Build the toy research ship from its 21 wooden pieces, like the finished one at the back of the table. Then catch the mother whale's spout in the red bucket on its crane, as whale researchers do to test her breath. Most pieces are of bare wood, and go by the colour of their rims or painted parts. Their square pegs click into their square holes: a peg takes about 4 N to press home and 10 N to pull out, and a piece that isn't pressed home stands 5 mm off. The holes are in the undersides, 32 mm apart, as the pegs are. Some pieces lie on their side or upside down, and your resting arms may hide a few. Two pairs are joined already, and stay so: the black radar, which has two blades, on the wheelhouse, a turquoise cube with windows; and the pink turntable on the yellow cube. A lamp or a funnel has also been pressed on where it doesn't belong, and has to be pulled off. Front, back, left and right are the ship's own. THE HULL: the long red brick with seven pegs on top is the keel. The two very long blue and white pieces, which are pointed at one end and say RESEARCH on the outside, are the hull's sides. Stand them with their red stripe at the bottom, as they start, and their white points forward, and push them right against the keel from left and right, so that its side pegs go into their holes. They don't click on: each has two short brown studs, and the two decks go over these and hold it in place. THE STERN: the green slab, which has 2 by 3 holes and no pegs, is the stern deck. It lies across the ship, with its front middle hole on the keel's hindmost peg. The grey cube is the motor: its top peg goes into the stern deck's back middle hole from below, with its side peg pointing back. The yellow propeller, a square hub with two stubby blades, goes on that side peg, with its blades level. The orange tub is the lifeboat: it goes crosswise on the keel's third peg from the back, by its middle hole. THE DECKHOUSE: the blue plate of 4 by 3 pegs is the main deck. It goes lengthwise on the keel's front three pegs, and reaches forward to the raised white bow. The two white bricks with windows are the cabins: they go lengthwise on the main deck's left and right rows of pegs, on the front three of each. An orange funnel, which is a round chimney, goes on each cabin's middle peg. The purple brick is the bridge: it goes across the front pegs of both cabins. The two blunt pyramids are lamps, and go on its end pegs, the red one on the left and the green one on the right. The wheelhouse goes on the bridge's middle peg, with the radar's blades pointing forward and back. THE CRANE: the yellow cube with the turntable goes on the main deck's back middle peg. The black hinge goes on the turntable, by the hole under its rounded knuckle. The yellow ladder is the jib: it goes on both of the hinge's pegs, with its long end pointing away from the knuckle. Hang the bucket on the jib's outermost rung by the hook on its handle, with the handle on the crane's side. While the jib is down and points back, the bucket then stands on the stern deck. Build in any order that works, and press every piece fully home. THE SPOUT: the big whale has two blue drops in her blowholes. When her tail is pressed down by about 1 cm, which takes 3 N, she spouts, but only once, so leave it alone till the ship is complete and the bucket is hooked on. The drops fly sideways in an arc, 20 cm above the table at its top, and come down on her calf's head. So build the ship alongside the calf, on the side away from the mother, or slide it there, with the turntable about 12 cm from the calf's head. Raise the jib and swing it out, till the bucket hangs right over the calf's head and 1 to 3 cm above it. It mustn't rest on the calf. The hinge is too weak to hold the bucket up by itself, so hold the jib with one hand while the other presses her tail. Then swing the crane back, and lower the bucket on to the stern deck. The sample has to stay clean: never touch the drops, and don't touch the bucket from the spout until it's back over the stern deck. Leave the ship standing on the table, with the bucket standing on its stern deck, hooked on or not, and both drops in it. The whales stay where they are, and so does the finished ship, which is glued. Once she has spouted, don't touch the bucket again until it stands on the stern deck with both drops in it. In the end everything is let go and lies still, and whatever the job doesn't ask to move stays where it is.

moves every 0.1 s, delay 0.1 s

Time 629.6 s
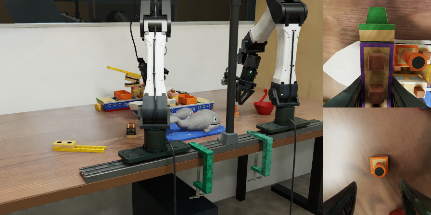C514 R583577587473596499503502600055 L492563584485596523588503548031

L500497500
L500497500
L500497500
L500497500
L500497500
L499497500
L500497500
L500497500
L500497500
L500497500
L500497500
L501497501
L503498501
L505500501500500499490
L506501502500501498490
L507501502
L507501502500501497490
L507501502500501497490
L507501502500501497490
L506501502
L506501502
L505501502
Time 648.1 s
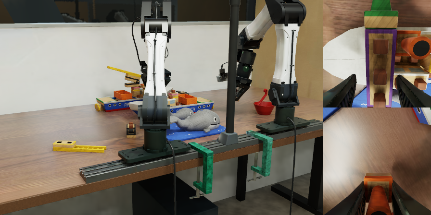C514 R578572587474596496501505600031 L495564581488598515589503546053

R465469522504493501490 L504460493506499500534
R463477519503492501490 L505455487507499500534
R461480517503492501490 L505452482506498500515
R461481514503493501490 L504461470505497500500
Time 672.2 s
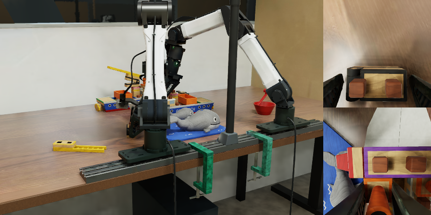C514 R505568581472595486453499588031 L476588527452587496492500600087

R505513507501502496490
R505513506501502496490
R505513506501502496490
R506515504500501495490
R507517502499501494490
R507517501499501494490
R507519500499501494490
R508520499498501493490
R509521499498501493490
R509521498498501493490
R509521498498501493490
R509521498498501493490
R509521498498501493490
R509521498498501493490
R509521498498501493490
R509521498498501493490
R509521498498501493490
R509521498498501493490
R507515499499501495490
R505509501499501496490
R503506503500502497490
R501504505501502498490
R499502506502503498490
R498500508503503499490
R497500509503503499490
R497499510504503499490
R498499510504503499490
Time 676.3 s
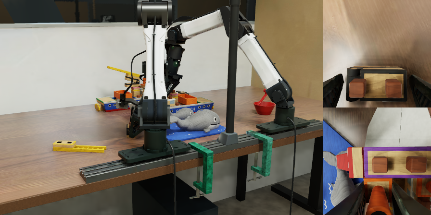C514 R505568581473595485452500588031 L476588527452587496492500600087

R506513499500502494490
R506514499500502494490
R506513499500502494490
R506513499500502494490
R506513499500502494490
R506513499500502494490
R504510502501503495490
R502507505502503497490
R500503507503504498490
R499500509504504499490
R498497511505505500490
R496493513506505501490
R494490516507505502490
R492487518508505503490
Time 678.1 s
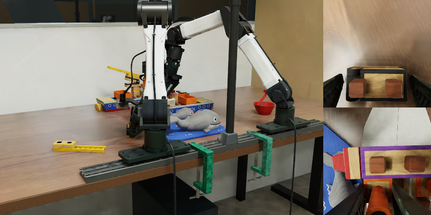C514 R505568582473595486454500589031 L476588527452587496492500600087

R493485515507504504490
R493484515507504504490
R494485513506503504490
R494485512506502504490
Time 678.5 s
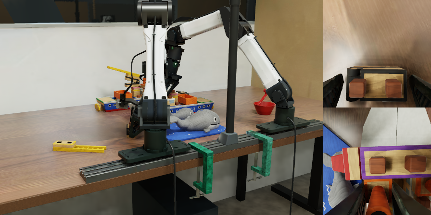C514 R504568583473595487455499589031 L476588527452587496492500600087

R495487509505502503490
R499491502
R502495497
R502496496
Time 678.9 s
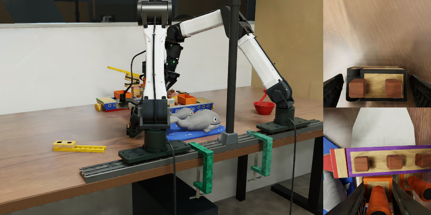C514 R502566586471595494457492590031 L476588527452587496492500600087

R502496496
R501496496
R501496496
R502498496
R502499496
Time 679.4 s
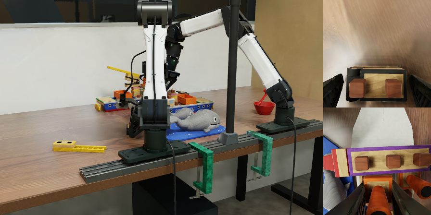C514 R502565586470595495457492590031 L476588527452587496492500600087

R502501497
R502503497
R501504498
R501504498
R501504498
R501503498
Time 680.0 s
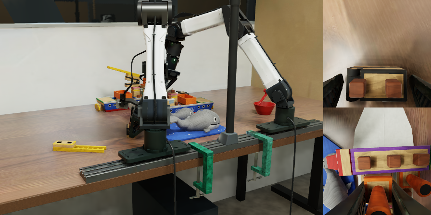C514 R503564586470595494457492590031 L476588527452587496492500600087

R501502500
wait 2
R501503498499499498490
R502504497497499497490
R502505497497499497490
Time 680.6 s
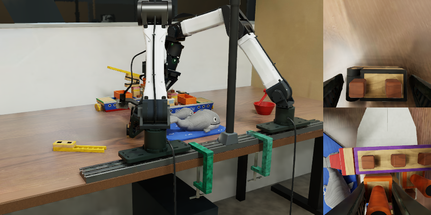C514 R504565584472596491457496590031 L476588527452587496492500600087

R498506499497499498490
R496506500497498498490
R496508501497498498490
R495511502
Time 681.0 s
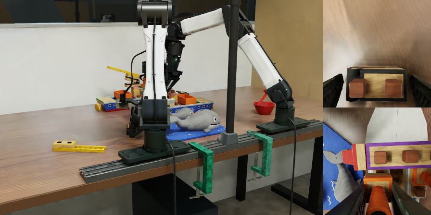C514 R505564582474596488457500590031 L476588527452587496492500600087

R495513501
R495512502
R496512502
R497512502
R497512503
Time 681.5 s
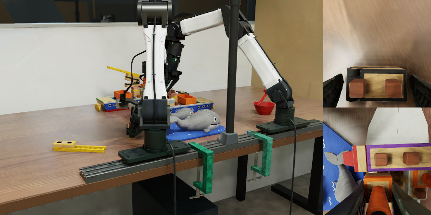C514 R505565582474596487456501590031 L476588527452587496492500600087

R497510503
R497505503
R497499502
R498499502
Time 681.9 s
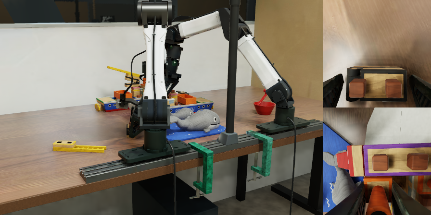C514 R505567582476596485456503590031 L476588527452587496492500600087

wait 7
R499500500
R498500500
hold
R499501500
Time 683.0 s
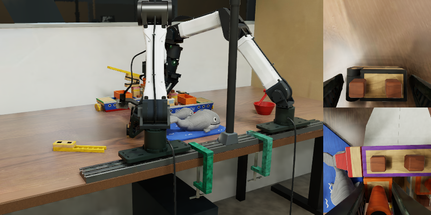C514 R504567583476596486455502590031 L476588527452587496492500600087

R499502500
R499503500
R499503500
R499502500
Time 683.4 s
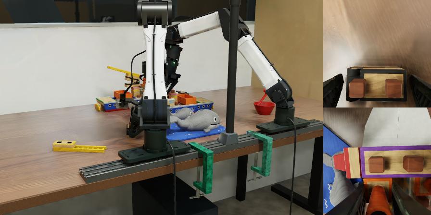C514 R504568583476596486455502590031 L476588527452587496492500600087

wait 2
R499501500
R499502500
R499503500
R499503500
R499504501
R500505500
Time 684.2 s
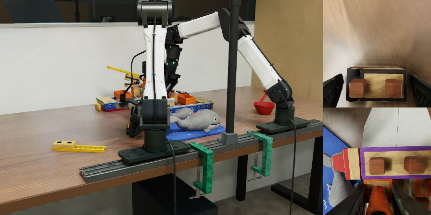C514 R504568583476596486455502590031 L476588527452587496492500600087

R500505500
R500504500
R500504500
R500504500
R500504500
R500504500
R501504500
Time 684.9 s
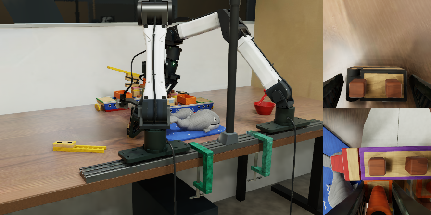C514 R504569583475596486455501590031 L476588527452587496492500600087

R500500500
R500500500
hold
hold
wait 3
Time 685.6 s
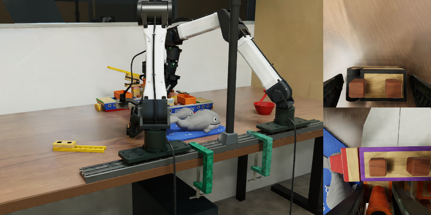C514 R504569583475596486455501590031 L476588527452587496492500600087

R500500500499500499490
R499501500
R501504500499500498490
R502506499
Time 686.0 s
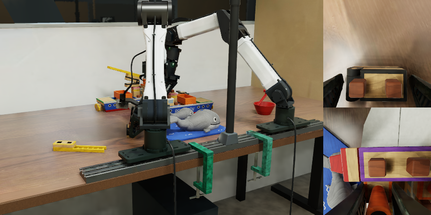C514 R504569583477596485455503589031 L476588527452587496492500600087

R502507499498500498490
R504510499498500497490
R505512498498500496490
R505513499498500496490
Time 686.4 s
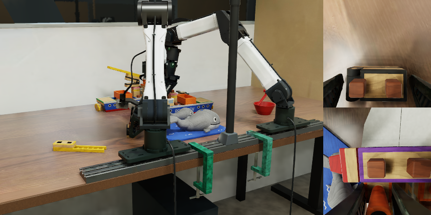C514 R504570583477596485455504589031 L476588527452587496492500600087

R506515498498500496490
R507518498498500495490
R508519497498500495490
R509522497497500494490
R511525496497500493490
R511526496497500493490
R513528496496500492490
R514531495496500491490
R514532495496500491490
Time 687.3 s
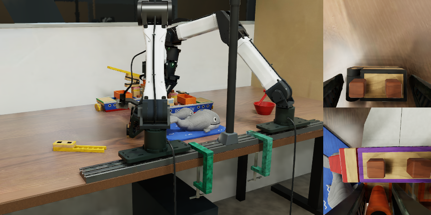C514 R504570583478596484456504590031 L476588527452587496492500600087

R515535494496500490490
R517537493495500489490
R517538493495500489490
R518541492494500488490
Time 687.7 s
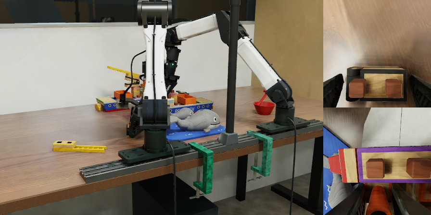C514 R504570583478596484456504590031 L476588527452587496492500600087

R520543492494500487490
R520544491494499487490
R500500500500500500490
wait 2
R501502500
R501502500
R501501500501500500490
R501501500502500501490
R501501500
R502502499503500502490
R503505498502500501490
R506507497501500499490
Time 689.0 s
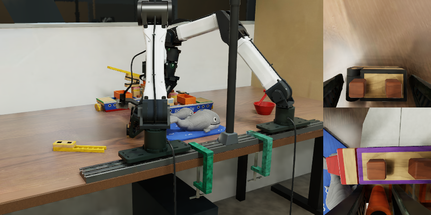C514 R503570584477596486456503590031 L476588527452587496492500600087

R508511496499500497490
R509514496498500496490
R510517495498500495490
R512520494497500494490
R513524493497500493490
R515527492496500492490
R517530492496500491490
R518534491495500490490
R520537491495500489490
R521540491495500488490
R523543490494500487490
R525546489493500486490
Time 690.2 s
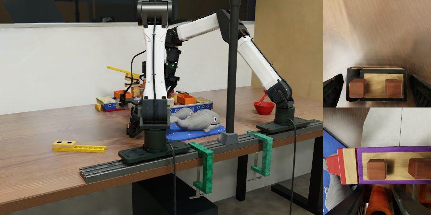C514 R503570583476596486456502590031 L476588527452587496492500600087

R527549488493500485490
R529552487493500483490
R530555487492500483490
R531557487492500482490
R533560486492500481490
R535563485491500480490
R500500500500500500490
hold
R502504499
R503504499
R503503499499500499524 L500500500500500500464
R503501499499500498524 L500500500500500500464
R502500499499500499514 L500500500500500500483
R501495499 L500500500500500500489
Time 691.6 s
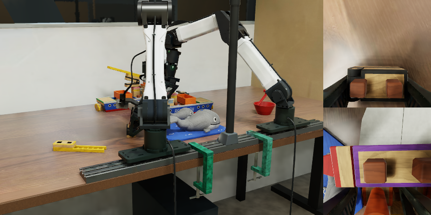C514 R504573584479597486456503590054 L476588527452587496492500600063

R501487499 L500500500500500500489
R502483500 L500500500500500500489
R501480501
R501478502
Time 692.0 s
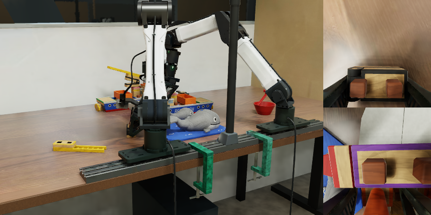C514 R504572584479597486456503590054 L476588527452587496492500600063

R502477502
R503476502
R505470503 L500493501
R506465505 L500485501
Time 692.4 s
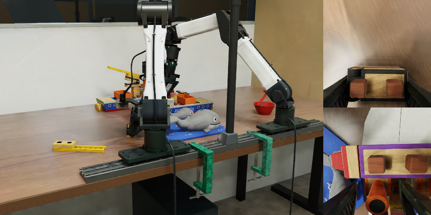C514 R504568584479597486456504590054 L476588527452587496492500600063

R508462515502505504500 L501473507501501500490
R510462524503510505500 L501462515503502500490
R511471529503514505500 L504459527504505499490
R509477531504517506500 L506461532504508498490
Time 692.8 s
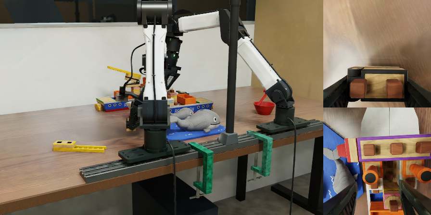C514 R506560589477597489462501592054 L476578528451587494493503600063

R508482528504517506500 L507464534503510498490
R508484526504518507500 L510465534502511497490
R511487524502518506500 L512465535501513497490
R513485523502519506500 L514467536501514497490
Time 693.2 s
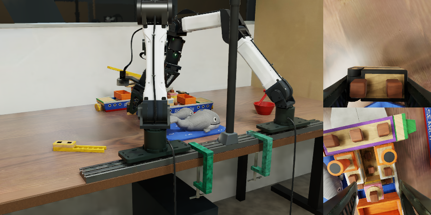C514 R507561598472596496475497597054 L477568536452588499499500600063

R511480516502514506500 L512480526499511498490
R512478515502514506500 L513483525498512498490
R511477517503515507500 L515482527497514498490
R513477522504517508500 L517475534498517498490
